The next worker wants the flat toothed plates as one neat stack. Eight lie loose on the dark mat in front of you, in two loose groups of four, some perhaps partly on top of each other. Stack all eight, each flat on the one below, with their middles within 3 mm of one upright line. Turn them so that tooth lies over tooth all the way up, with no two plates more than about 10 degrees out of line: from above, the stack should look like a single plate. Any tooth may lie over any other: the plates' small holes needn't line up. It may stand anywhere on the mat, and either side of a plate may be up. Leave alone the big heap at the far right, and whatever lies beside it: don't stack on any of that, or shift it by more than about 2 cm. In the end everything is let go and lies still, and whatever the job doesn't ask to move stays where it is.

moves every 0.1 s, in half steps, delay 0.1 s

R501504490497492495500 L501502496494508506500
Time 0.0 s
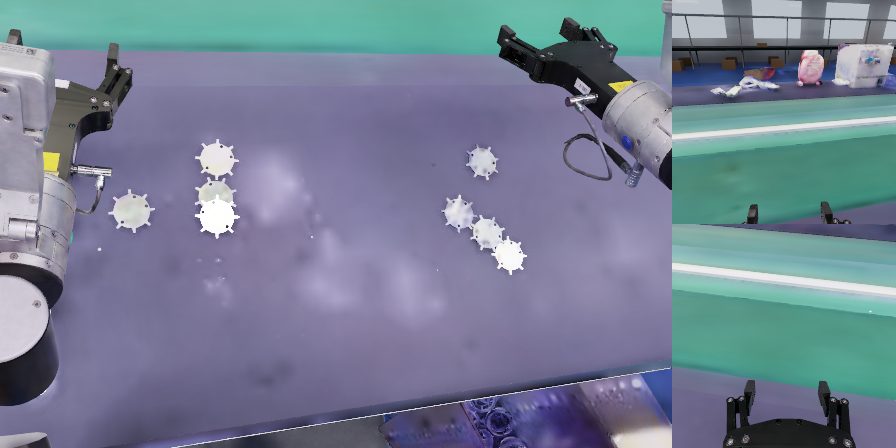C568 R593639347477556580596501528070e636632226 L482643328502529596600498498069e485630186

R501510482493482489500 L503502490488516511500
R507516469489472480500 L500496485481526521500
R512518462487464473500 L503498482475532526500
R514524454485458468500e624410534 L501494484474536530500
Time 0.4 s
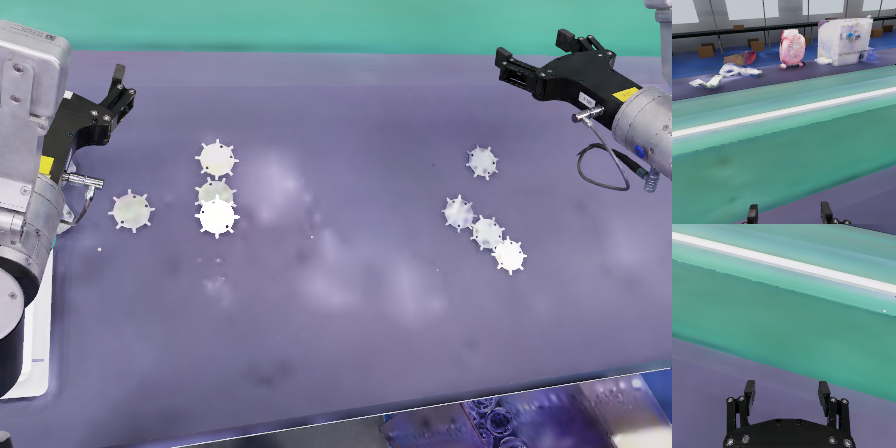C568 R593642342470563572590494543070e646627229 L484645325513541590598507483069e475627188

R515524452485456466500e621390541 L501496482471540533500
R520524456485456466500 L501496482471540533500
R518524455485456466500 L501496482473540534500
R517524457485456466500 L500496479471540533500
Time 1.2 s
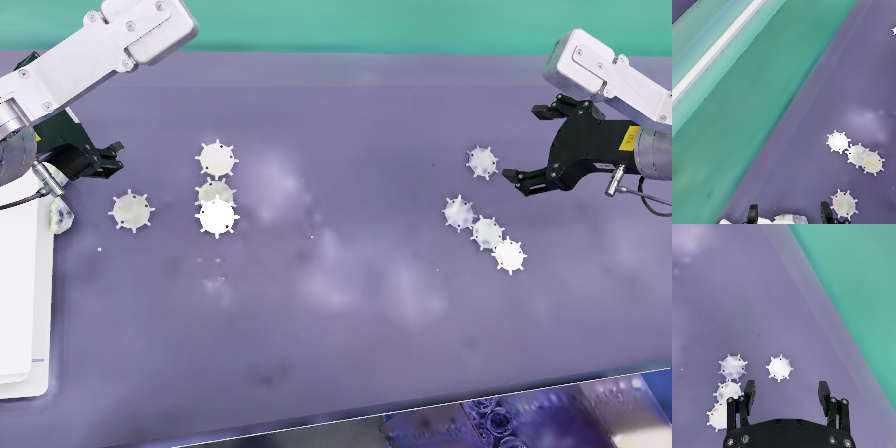C568 R596653320469590530537482591070e675589247 L487647314528584547562522425069e436602213

R511514466488456471500 L494494486473538534500
R509514463488458471500 L498492487473540534500
R505516462485458473500 L500492487474540532500e499428594
R503516463487458475500 L505492489475538528500e501400594
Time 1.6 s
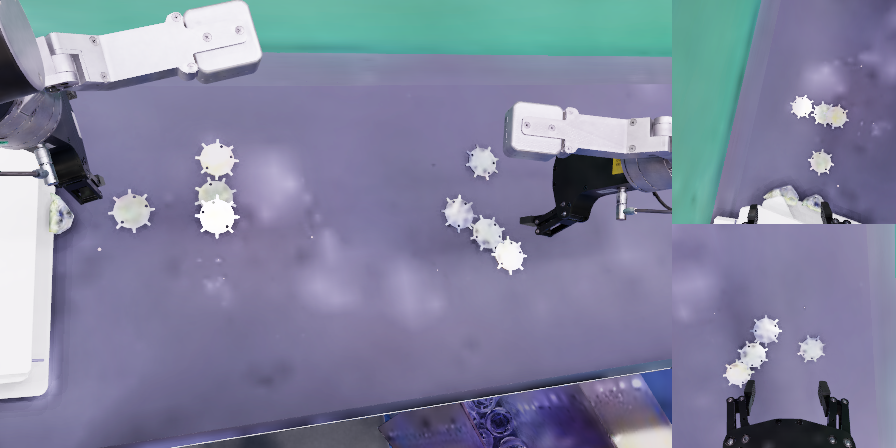C568 R600658310485598511502489599070e673585256 L487648308516597519532513406069e432588232

R502514467489460476500 L499492489475534528500
R501510475491472483500 L494490498485526523500
R498506485495482490500e489480530 L495490503491518516500
R502502494498492493500e494480519 L498496499494508506500
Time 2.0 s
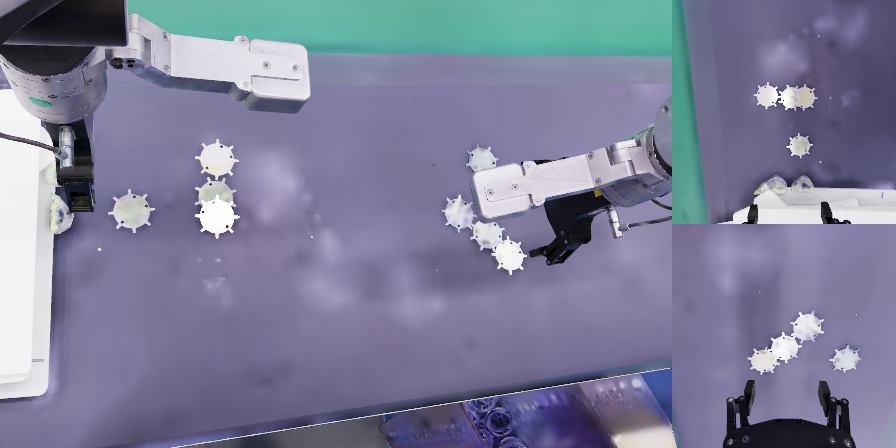C568 R601661303498600500477499597070e669585263 L487647305502600501510501401069e434572247

R501496504 L499496504
R499498504
hold
hold
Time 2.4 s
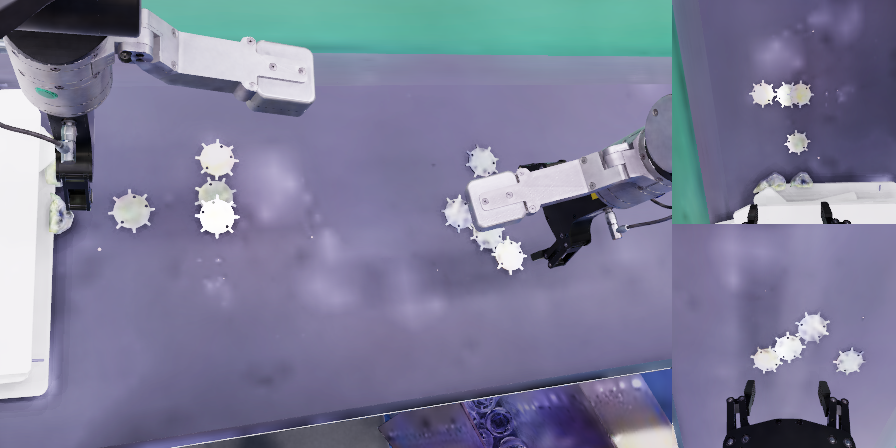C568 R601661303500600500475500597070e669583265 L487647306500600500508500400069e435569249

R493506523500486500480
R486512546500474500480
R475526576500460500487
R468538597500448500500
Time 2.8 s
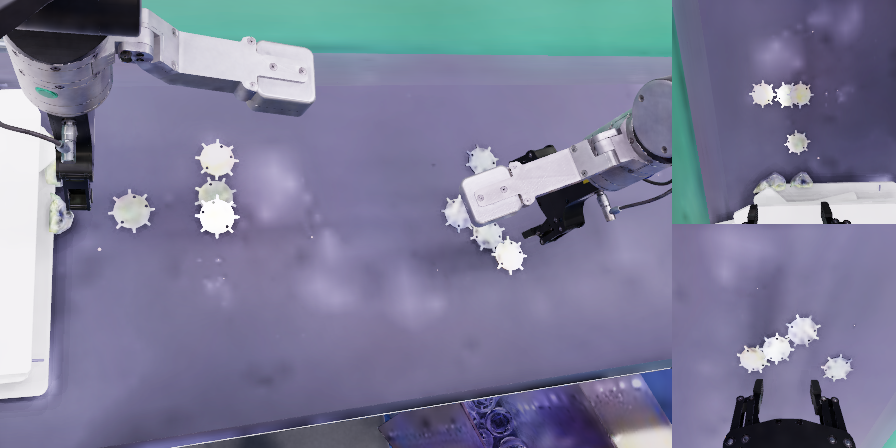C568 R599663309500600500461501592052e666584269 L487647306500600500508500400069e435568249

R472532579502460501500
R480526552502474501500e467488540
R491514524500488500500e484480524
R500498515
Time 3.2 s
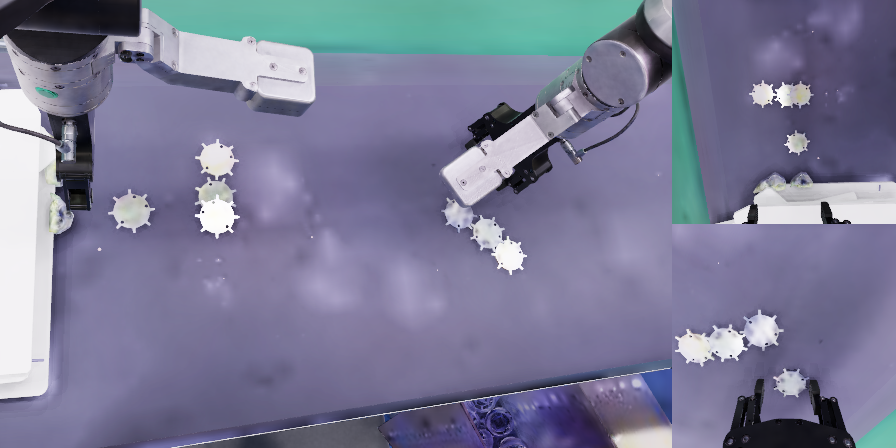C568 R595670322500600500439500579050e658585278 L487647306500600500508500400069e435568249

R499498504
hold
hold
R498512499
R500524500
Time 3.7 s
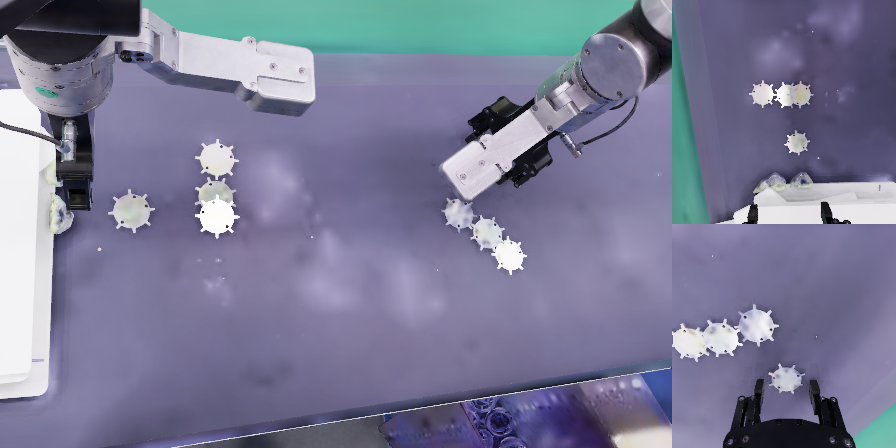C568 R595670323500600500439500579050e657584279 L487647306500600500508500400069e435568249

R502524499
R501518498e497482510
R501508498500498500484e497480510
R500500500500500500484
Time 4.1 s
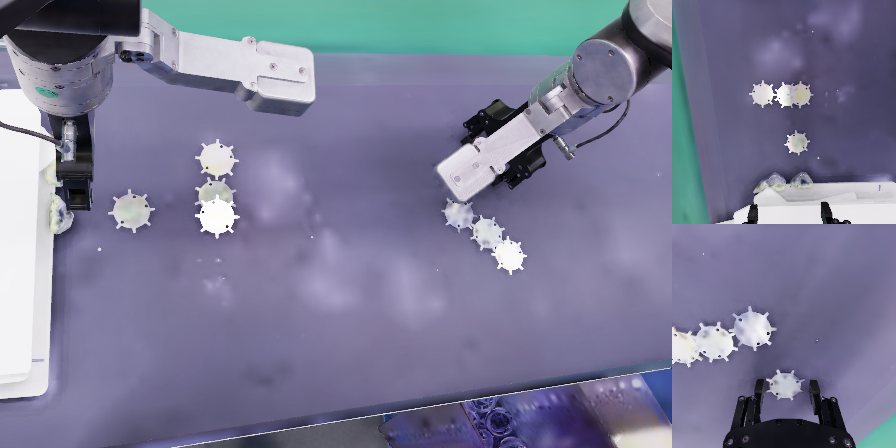C568 R594673323500600500439500579048e657585279 L487647306500600500508500400069e435568249

R500500500500500500489
R501500502500500500495
R502500501500500500495
R502488501500500500495
R502478501500500500505
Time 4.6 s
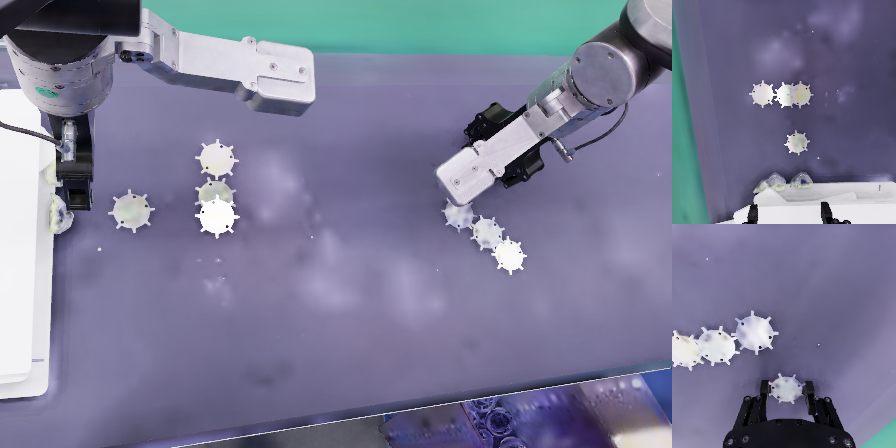C568 R594673323500600499438500579039e656584280 L487647306500600500508500400069e435568249

R471480493502506501500
R445488483502514501500e472484529
R409492468500516500500e451488546
R394490470501518498500
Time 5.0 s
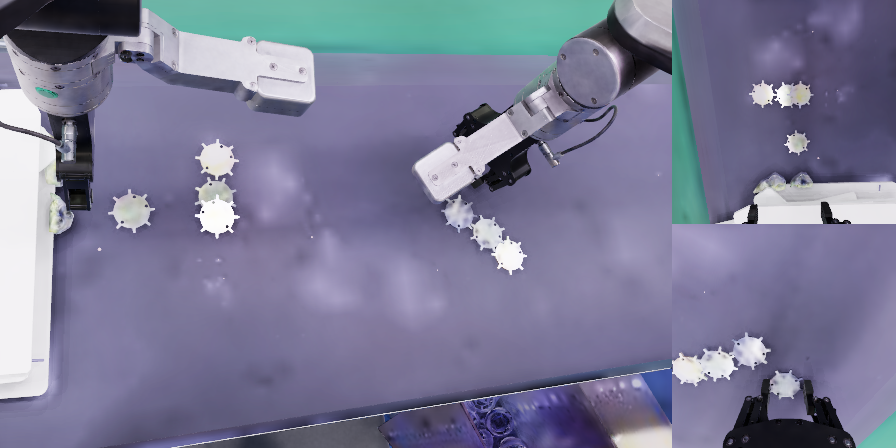C568 R587670320500600500445500584036e653583283 L487647306500600500508500400069e435568249

R380494461499518502500
R381498459499520502514
R500500500500500500500
R500500500500500500495
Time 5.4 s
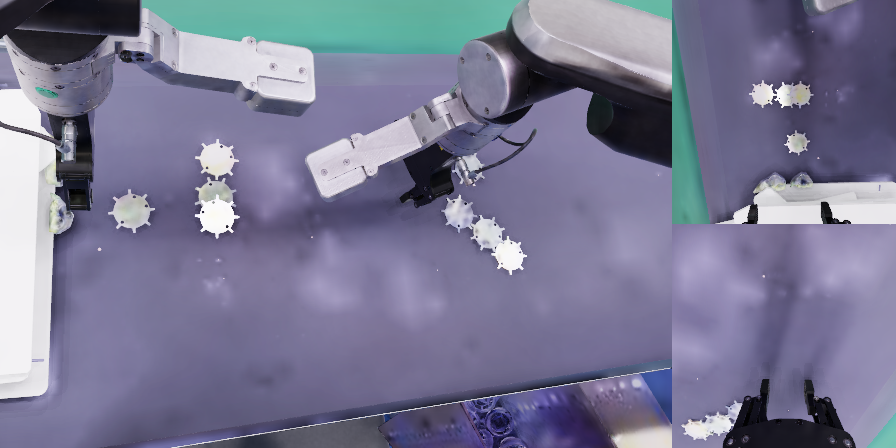C568 R567669314500600500456500590042e640585290 L487647306500600500508500400069e435568249

R496500501501512496488
R476500489499500502491
R501502498
hold
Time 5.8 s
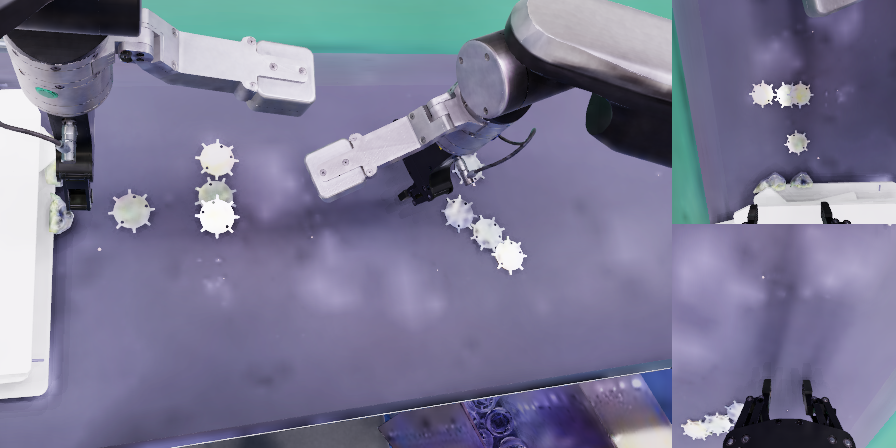C568 R567669314500600500458500591034e640585290 L487647306500600500508500400069e435568249

hold
hold
R522490505500504500516
R540482512500508500516
R570474525500512500510
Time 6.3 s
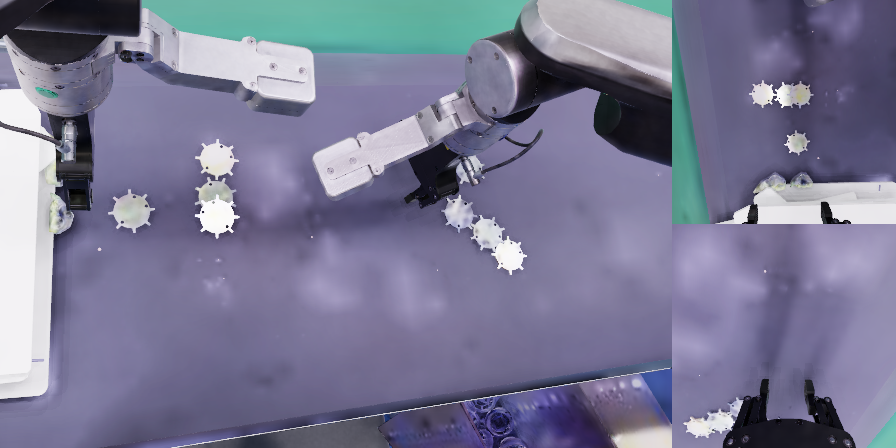C568 R570668315500600500460500592044e643584289 L487647306500600500508500400069e435568249

R589470529500516500500e562448475
R599474532500518500500e561444471
R601478539502516499500
R575488527502512499500
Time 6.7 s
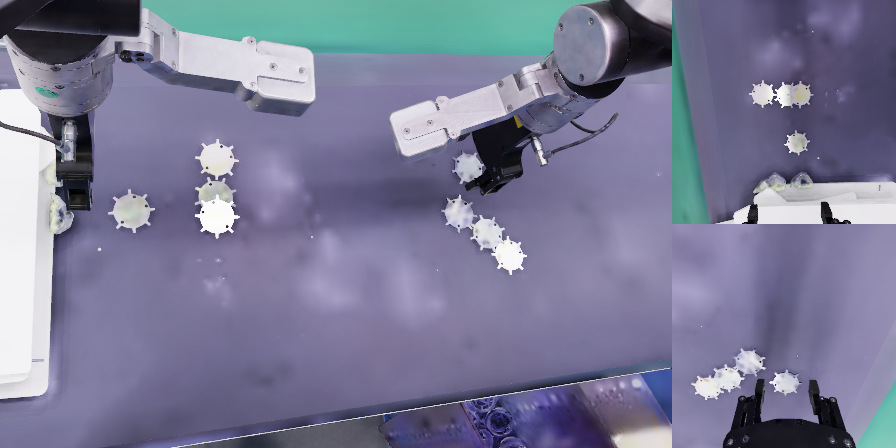C568 R587663320500600499469501595049e653577284 L487647306500600500508500400069e435568249

R551496518501510498500
R524498509
R509498505e502484501
Re499486502
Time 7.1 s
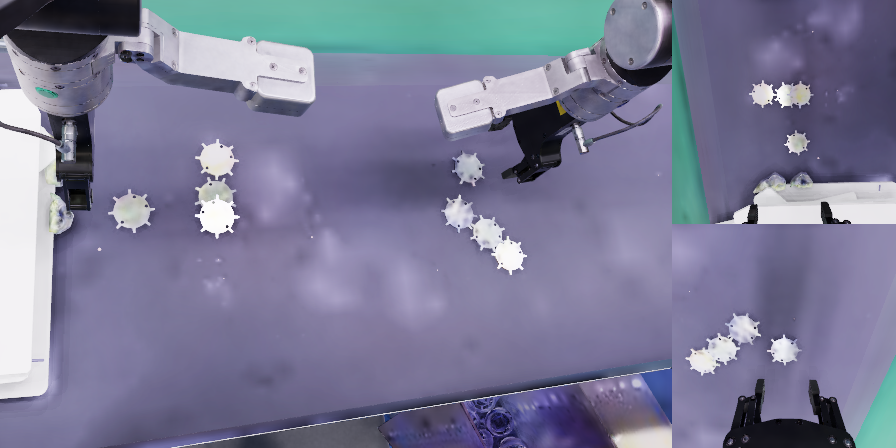C568 R595662323500600499475501597049e658575280 L487647306500600500508500400069e435568249

R503498505
hold
hold
hold
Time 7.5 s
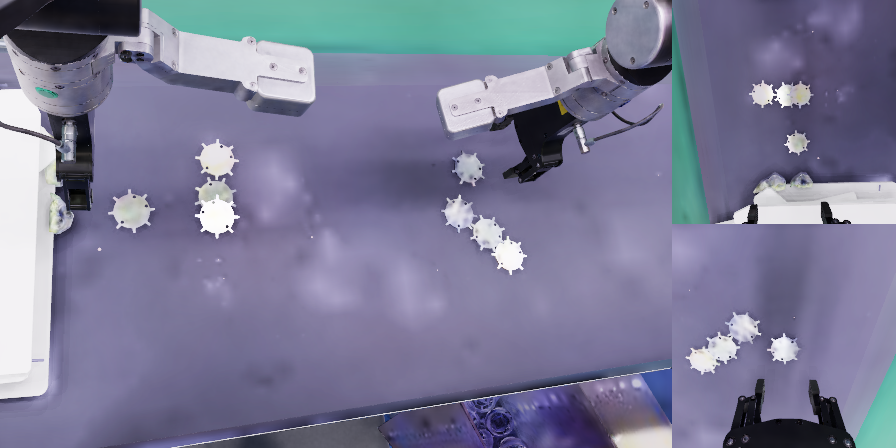C568 R596662323500600500475500597049e658573281 L487647306500600500508500400069e435568249

hold
R494504498500486500500
R487510496500472500500
R480522492500456500500
R474532488500446500500
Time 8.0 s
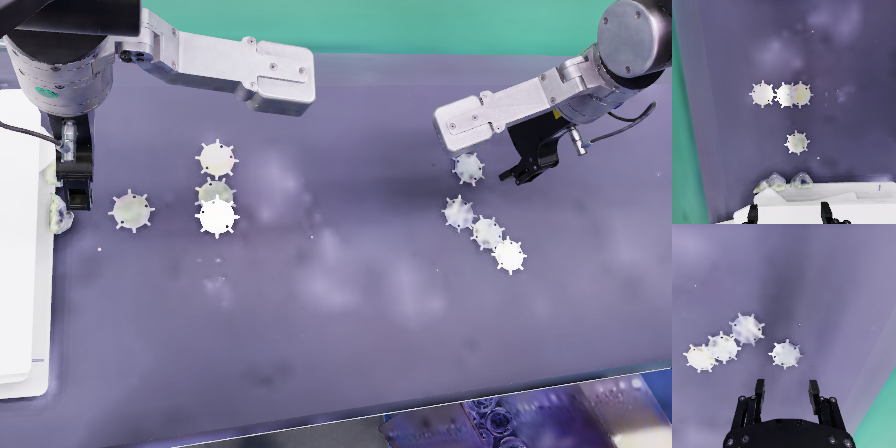C568 R594664322500600500460500592049e657573282 L487647306500600500508500400069e435568249

R480532490500458500500e480488519
R486528492500470500500e482484518
R496508501501486498500
hold
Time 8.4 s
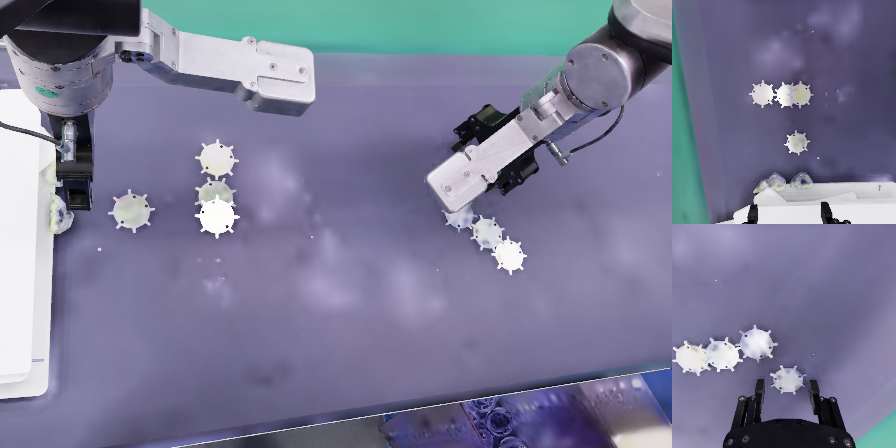C568 R590670320500600500437500577049e654572285 L487647306500600500508500400069e435568249

hold
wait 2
R501512502
R501524502
R501524498
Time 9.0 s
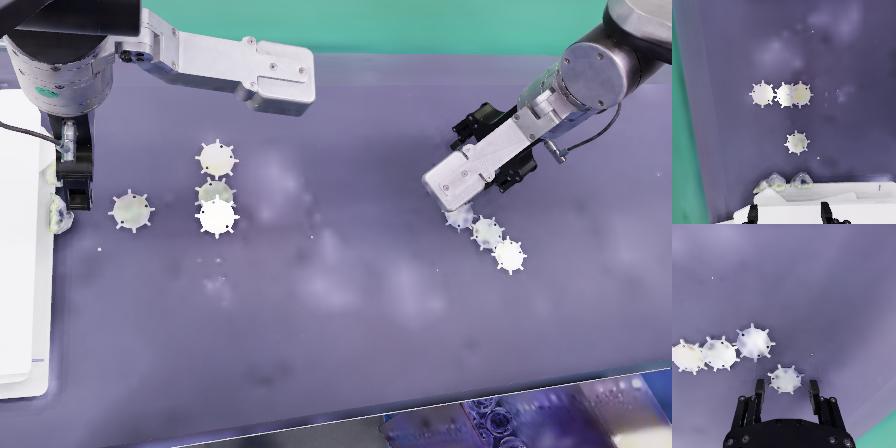C568 R590671321500600500437500577049e653572285 L487647306500600500508500400069e435568249

R501516498
R500508500500500500484
R501504498500500500484e497492503
R501504496500500500490e499490502
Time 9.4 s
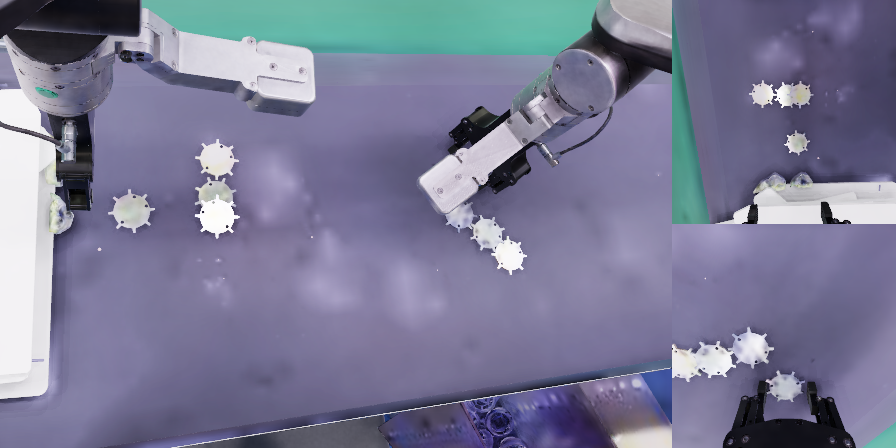C568 R590673321500600500437500578042e652573286 L487647306500600500508500400069e435568249

R503502497500498500495
R501502496500498500495
R501502496498500499495
R501492496498500499505
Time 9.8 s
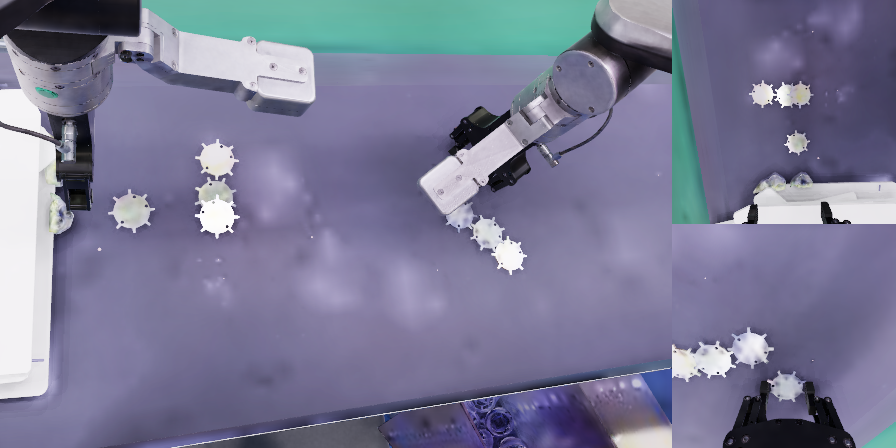C568 R590673321500600500436500577040e652572286 L487647306500600500508500400069e435568249

R501480498
R475480494502506501500
R447484490502514501500
R413488476501516502500
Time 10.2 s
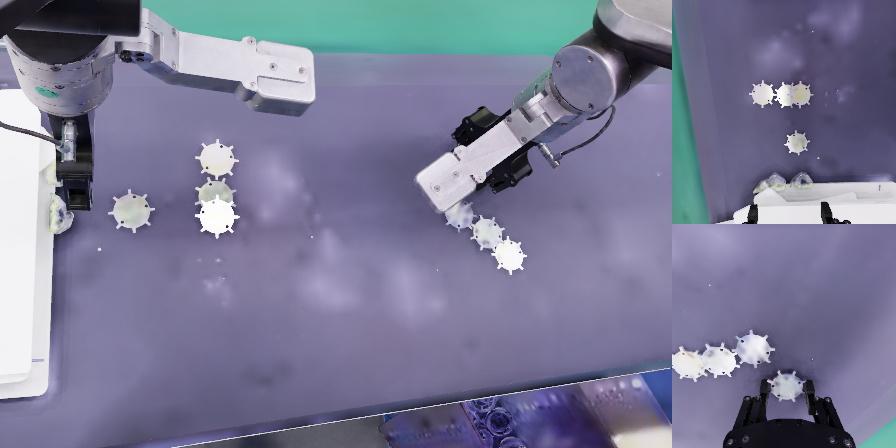C568 R588671320501600500440501580040e650572287 L487647306500600500508500400069e435568249

R397490468501520502500
R388494464499520502500e426512538
R387496466499520502500e420516536
R397498473502520501500
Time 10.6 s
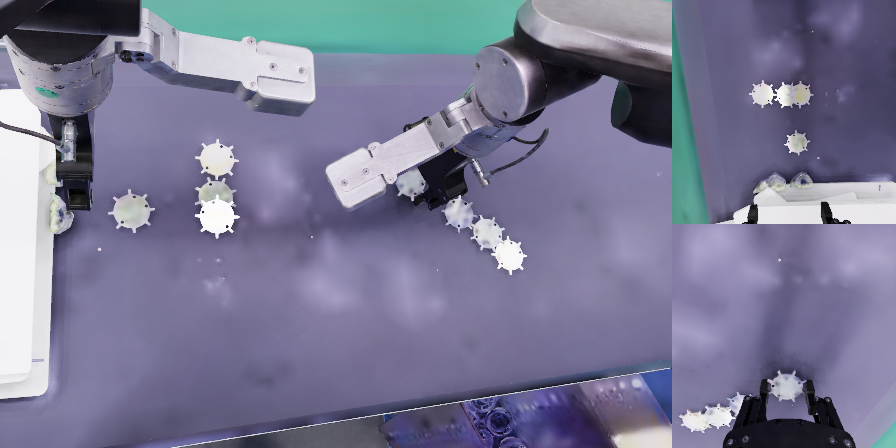C568 R568670313501600499455501589040e639575293 L487647306500600500508500400069e435568249

R402500470501520502500
R428508476499514502500
R448516484499508502500
R475518494
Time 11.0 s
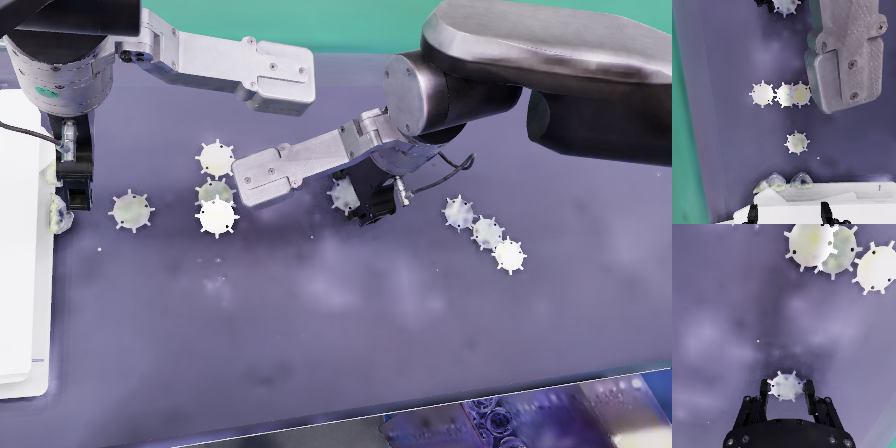C568 R552671309500600500467500594040e626580297 L487647306500600500508500400069e435568249

R489514496
R497506503
R497500503
R497498503
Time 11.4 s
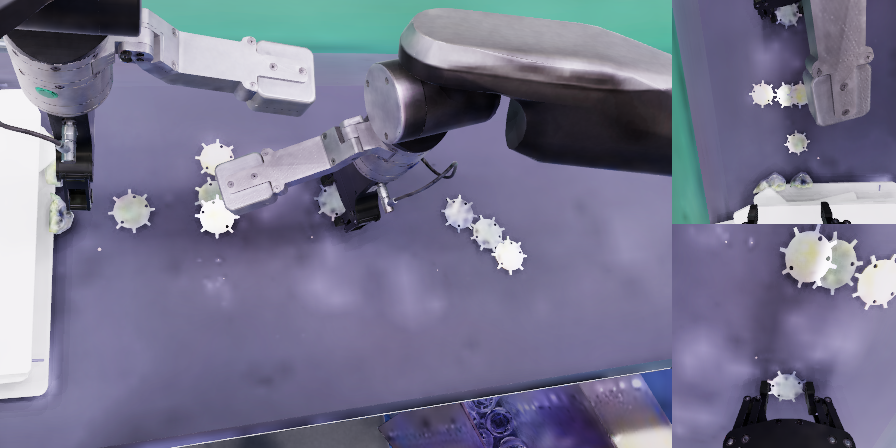C568 R550673308500600499468501595040e624583297 L487647306500600500508500400069e435568249

R497498503
R497498503
R497498503
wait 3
R499500502500500500514
R499500502500500500511
R500500500500500500506
hold
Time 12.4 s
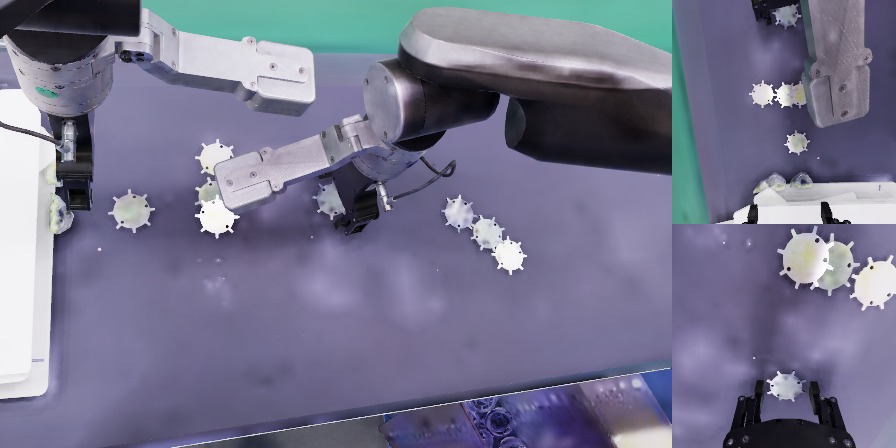C568 R550673308500600500468500595050e624583297 L487647306500600500508500400069e435568249

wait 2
R500490500
R500482500
R523484499500514500500
R549488498500530500500
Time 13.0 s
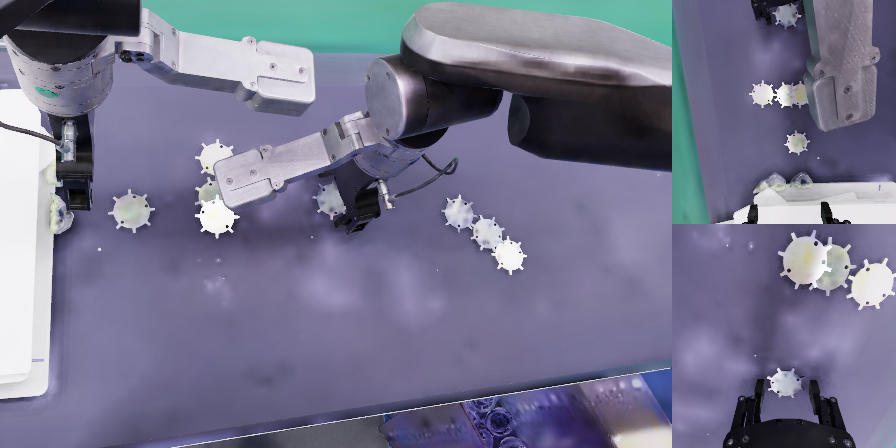C568 R550671308500600500469500595050e625581297 L487647306500600500508500400069e435568249

R576494496498544499500
R590496494498554499500
R613492507503562497500e571408486
R631490509504572495500e592432467
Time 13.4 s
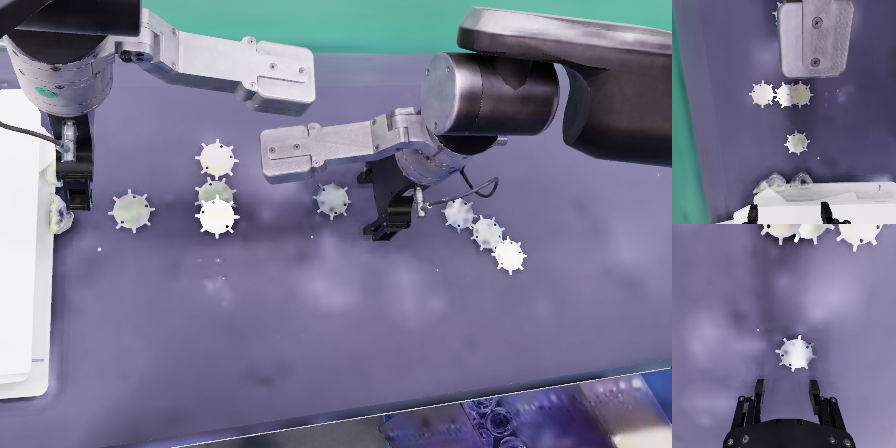C568 R560670306498600498494501600050e635577295 L487647306500600500508500400069e435568249

R636494506501576496500e603464452
R632498500501574496500e604486442
R599502499501554496500e575490452
R559506497498530499500
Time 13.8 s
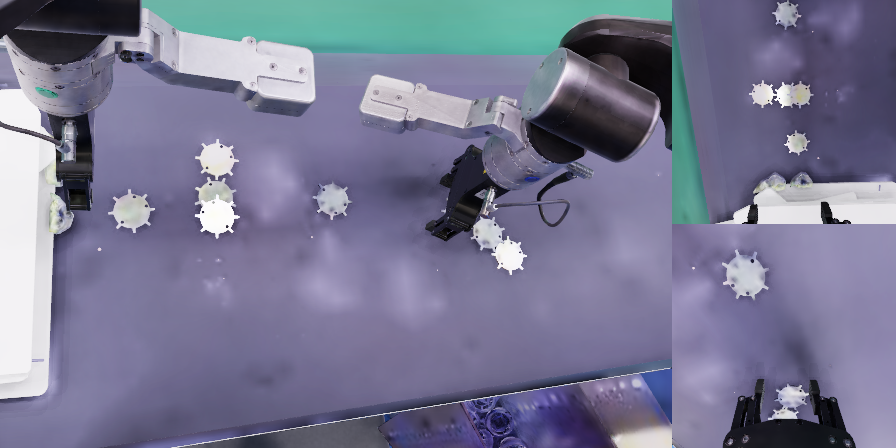C568 R581669307500600500537500593050e649570288 L487647306500600500508500400069e435568249

R523502499500512500500
R509500499
hold
hold
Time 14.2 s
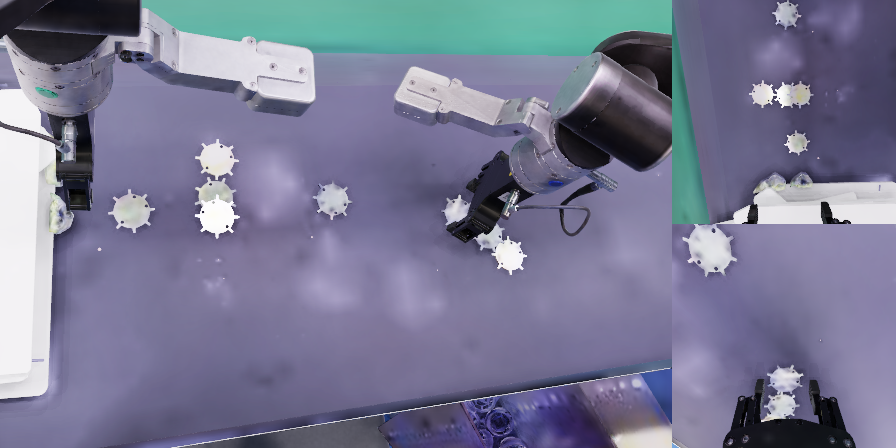C568 R587670307500600500545500589050e654570285 L487647306500600500508500400069e435568249

hold
R501512498
R501524496
R502524494
R501516496e483478514
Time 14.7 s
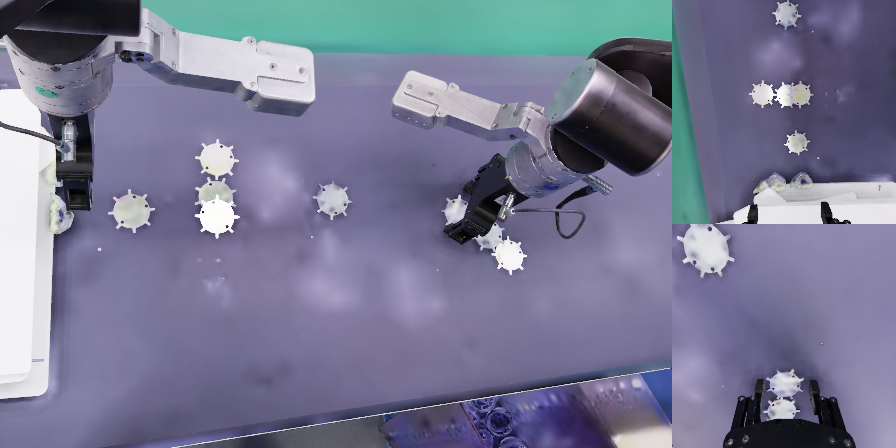C568 R587672307500600501545499589050e653570285 L487647306500600500508500400069e435568249

R500508500498500499484e486474512
R501502502500498500484
R502504499500500500490
R502504499500500500494
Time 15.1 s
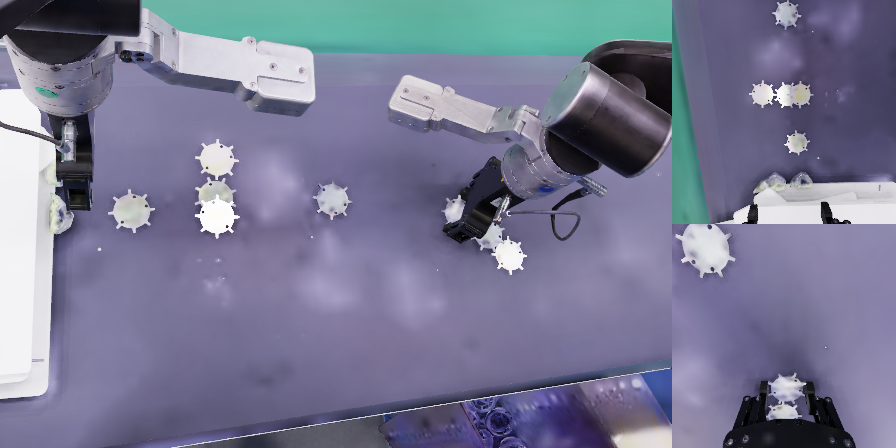C568 R586673307500600500545500589040e652568287 L487647306500600500508500400069e435568249

R502502499500500500494
R502502499500500500494
R502492499500500500504
R502482499
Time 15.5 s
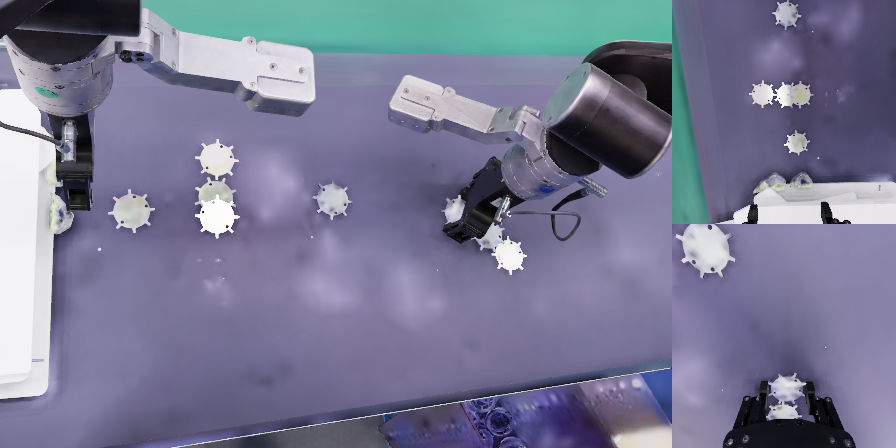C568 R586673307499600500545500589040e651567287 L487647306500600500508500400069e435568249

R479480502500486500500e473468519
R453484504500472500500e447462536
R428484511502454499500
R412488509502446499500
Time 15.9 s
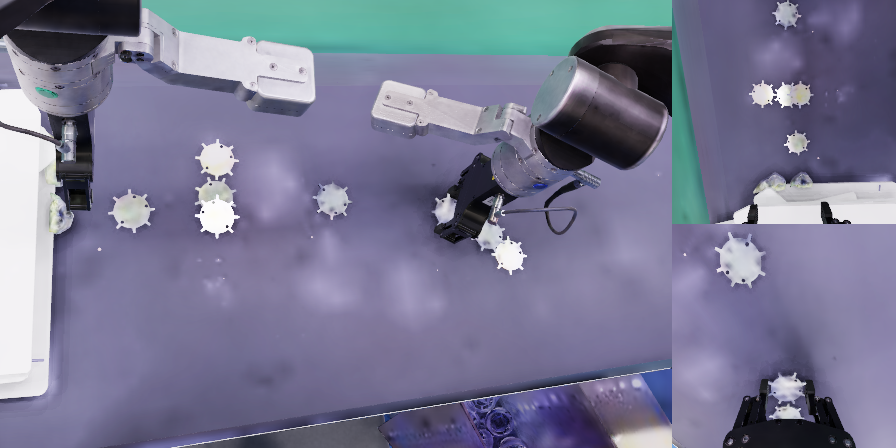C568 R580670306499600499532501595040e645562291 L487647306500600500508500400069e435568249

R405490504501444498500
R403494504501442498500e381454535
R410496506502446499500e386458524
R418498508504450499500
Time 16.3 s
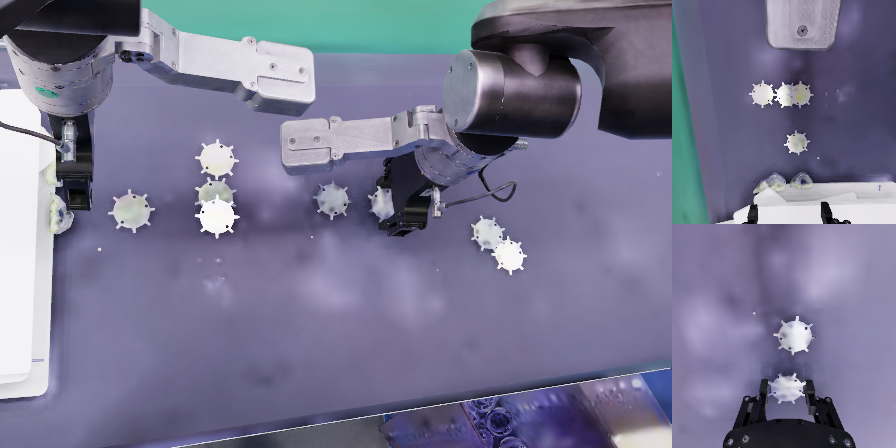C568 R561669307499600499491501600040e625557298 L487647306500600500508500400069e435568249

R439508507502464499500
R459514504501476498500
R480516502500488500500
R494516498e499522504
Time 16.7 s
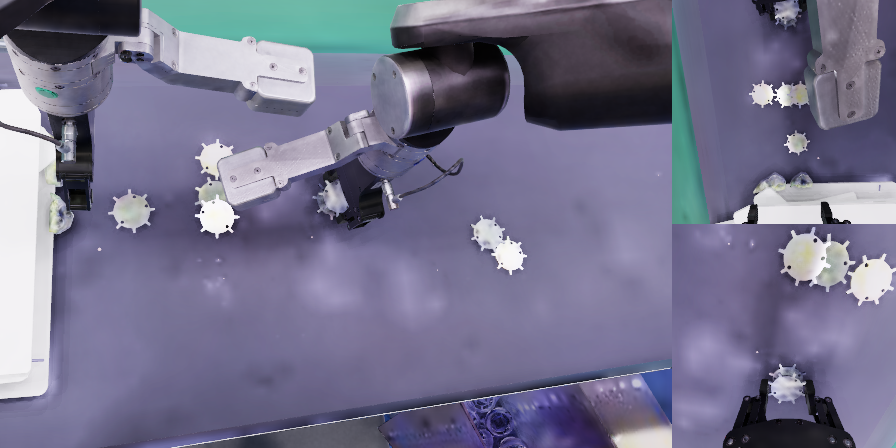C568 R550671308500600500468500595040e611554300 L487647306500600500508500400069e435568249

R502510501e508520502
R501504498
hold
hold
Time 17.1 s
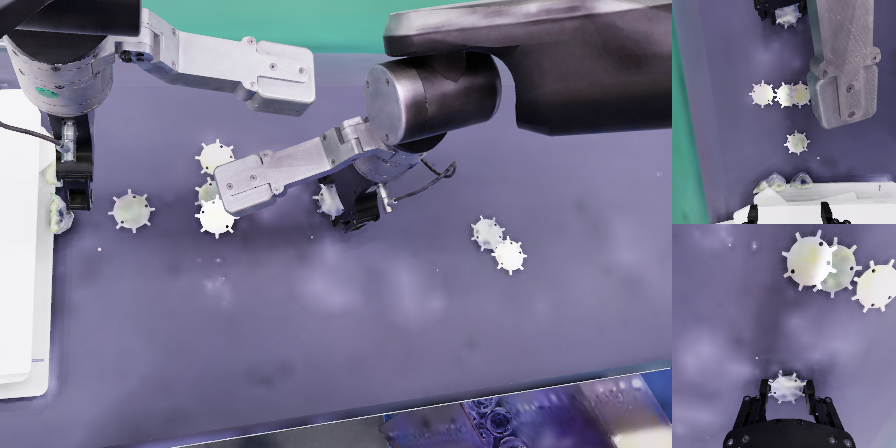C568 R549672307500600500467500594040e611556300 L487647306500600500508500400069e435568249

hold
R499500502500502500514
R499500502500502500510
R500500500500500500506
hold
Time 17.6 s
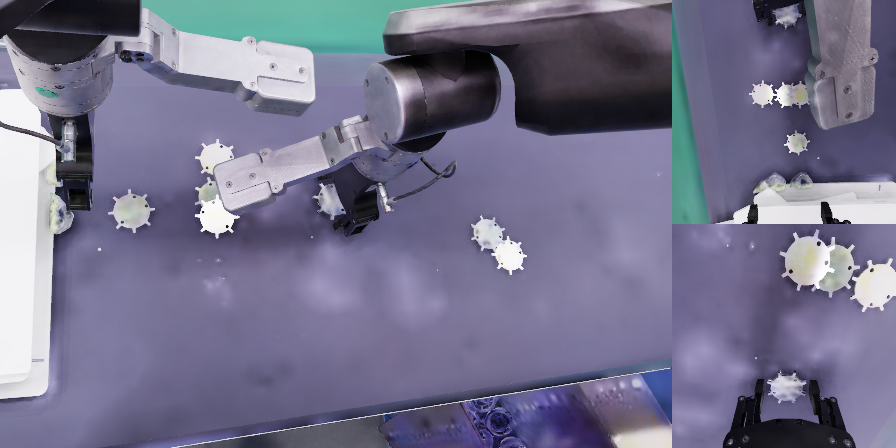C568 R549672308500600500467500595050e611557300 L487647306500600500508500400069e435568249

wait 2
R500490500
R500482500
R528482496500494500500
R557488492500486500500
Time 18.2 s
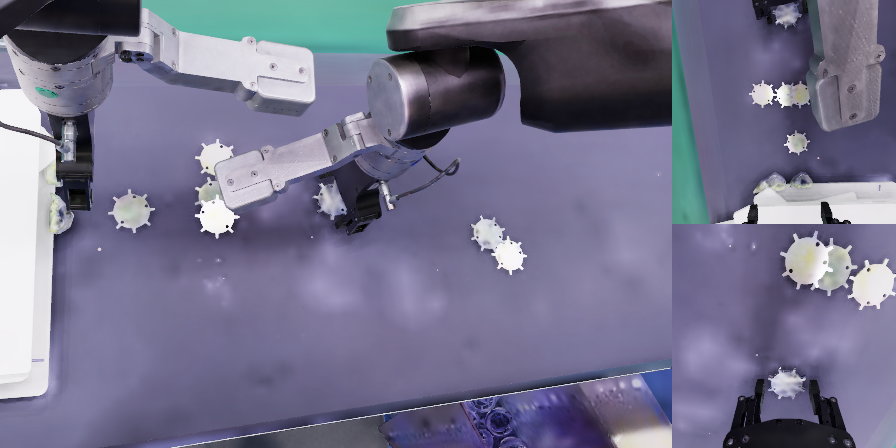C568 R550670307500600500466500594050e613555300 L487647306500600500508500400069e435568249

R593492491501480498500
R610490488501476498500e601482478
R619492486500476500500e614492470
R615498481498476501500
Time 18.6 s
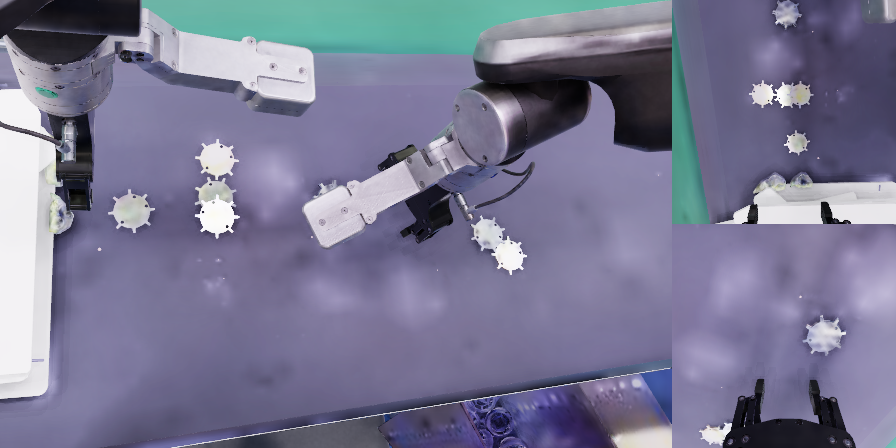C568 R569669306500600501451500587050e627550296 L487647306500600500508500400069e435568249

R610500483498478499500
R602500487500480500500e597502450
R576500492500484500500e587520455
R550504488498492501500
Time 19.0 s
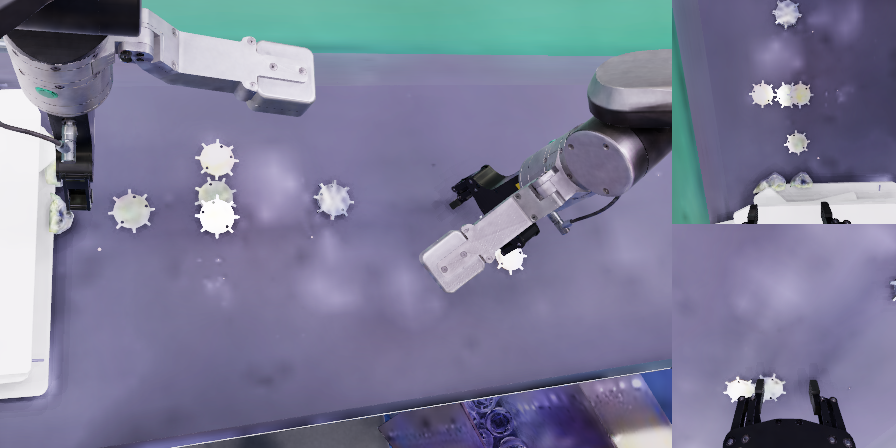C568 R590669303500600500436500577050e645548289 L487647306500600500508500400069e435568249

R523502492
R507498496e512506493
Re507508496
hold
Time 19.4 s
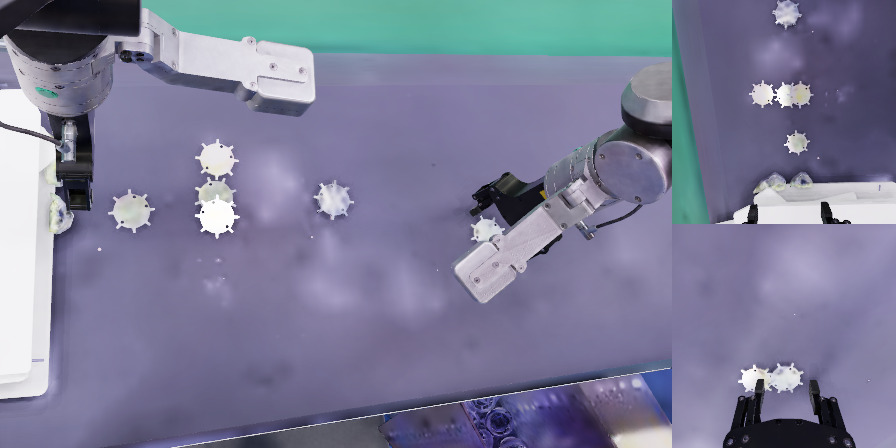C568 R595669302500600500434500575050e651550285 L487647306500600500508500400069e435568249

hold
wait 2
R500512500495498496500
R502524499490498491500
R500522500494498494500e495534511
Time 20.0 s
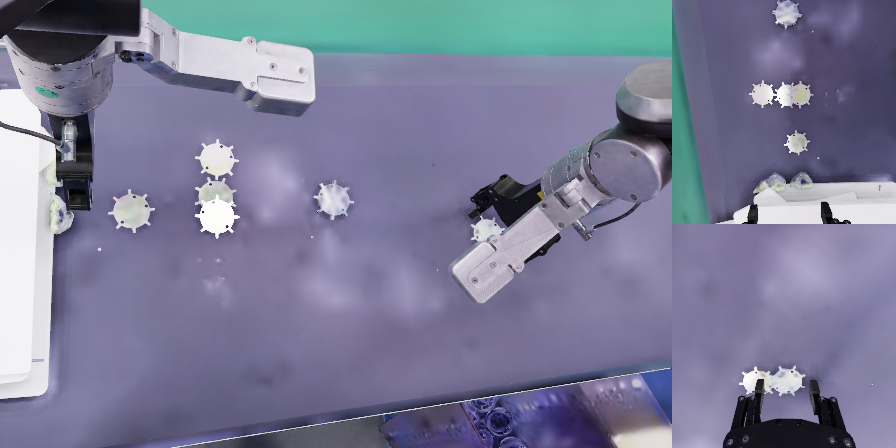C568 R595671302502600497434503575050e651551286 L487647306500600500508500400069e435568249

R498514499e515538498
R501508498499502502484
R500504500500502500484
R502504499498500499490
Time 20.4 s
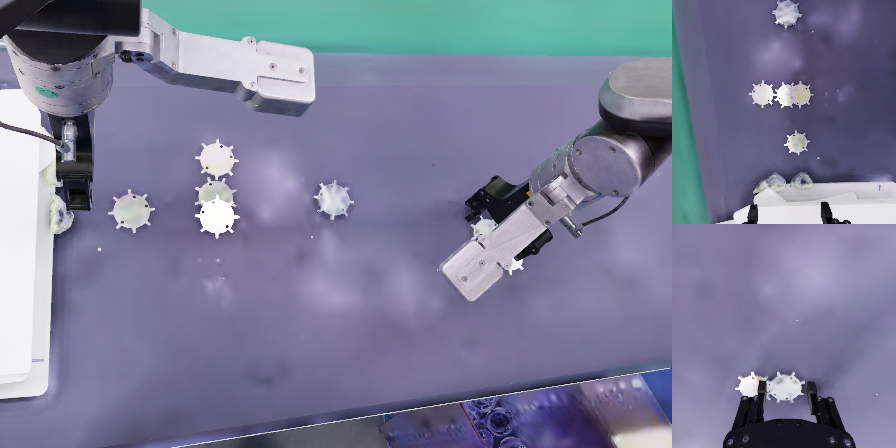C568 R595673302503600496433505574042e651556287 L487647306500600500508500400069e435568249

R502502499498500499494
R502502499500500500494
R502502499500500500494
R502492499500500500504
R502480499
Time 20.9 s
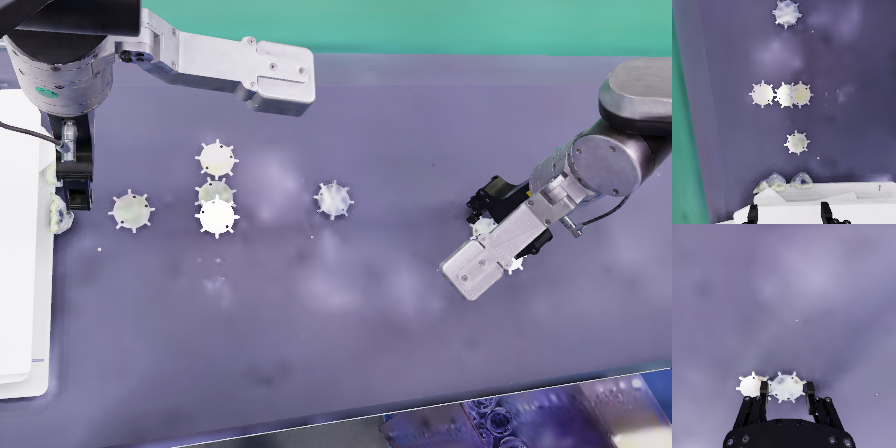C568 R595673302503600496433506574040e651556287 L487647306500600500508500400069e435568249

R471478506502508501500e502520501
R440484511502516501500e485532516
R407492509501522502500
R387490514503524503500
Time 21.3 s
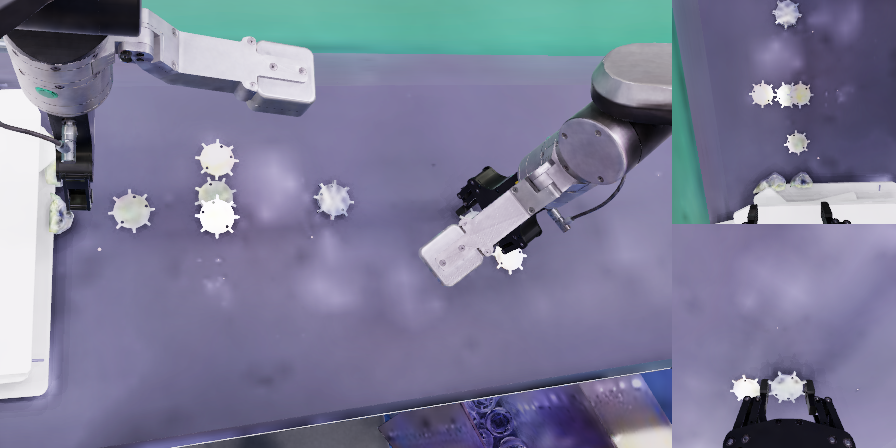C568 R588669303504600496440505580040e649559288 L487647306500600500508500400069e435568249

R378492515505524504500
R379496513503526503500
R386500511503524503500
R392502511503522503500
